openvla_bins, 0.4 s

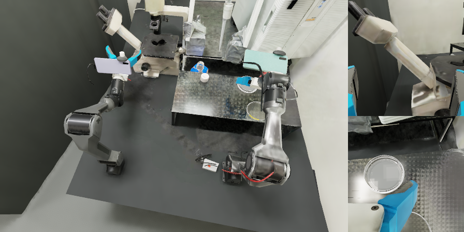R 362 -148 863, 18 -17 97, 95 27 -13, 111. L -257 -353 959, 1 -90 44, 99 6 11, 147. Camera 907, 2 -47 -88

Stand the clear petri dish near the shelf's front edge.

133 121 161 128 127 127 194 128 128 128 128 128 128 255
